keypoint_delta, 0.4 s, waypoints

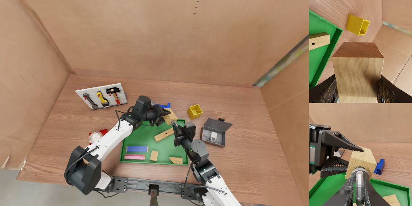R 118 656 224, -39 26 89, 91 22 34, 10. L 75 676 292, 84 49 22, 37 -83 43, 48. Camera 881, 1 87 48, 100 -1 0

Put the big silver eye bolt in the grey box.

R502495502517519502487479500 L509480514477556471504482509
